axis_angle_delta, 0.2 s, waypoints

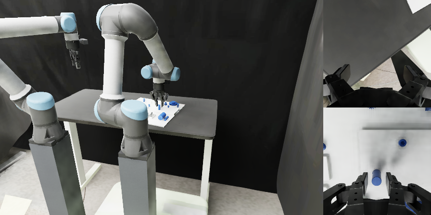R 474 -239 61, 1 -1 -100, -19 -98 0, 30. L 330 253 326, 2 1 -100, -67 -74 -3, 85. Camera -807 -576 585, 90 22 -38, 24 -97 -1

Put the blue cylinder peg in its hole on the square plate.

right position: -0.1 0.1 -0.5; rotation: 0.26 0.97 0.02 0.2
left position: 0.0 0.0 0.0
